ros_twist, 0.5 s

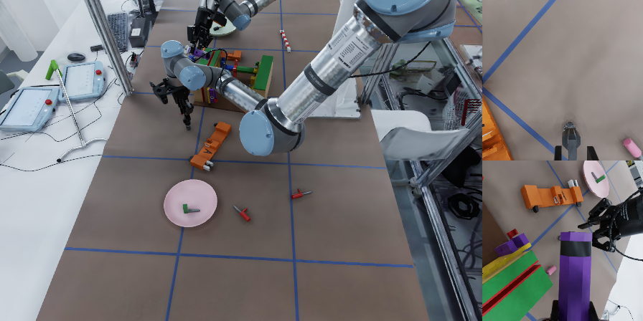R 625 -17 243, 29 63 -72, 58 48 66, 31. L 656 220 106, 1 1 -100, 65 -76 0, 30. Camera 377 1112 1026, 3 -58 -82, -100 -4 0

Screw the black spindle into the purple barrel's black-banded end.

right_twist: {linear: {x: 0.000, y: 0.001, z: 0.001}, angular: {x: 0.00, y: 0.00, z: 0.00}}
right_gripper: {position: 0.000}
left_twist: {linear: {x: 0.000, y: -0.001, z: -0.019}, angular: {x: 0.00, y: 0.00, z: 0.00}}
left_gripper: {position: 0.030}
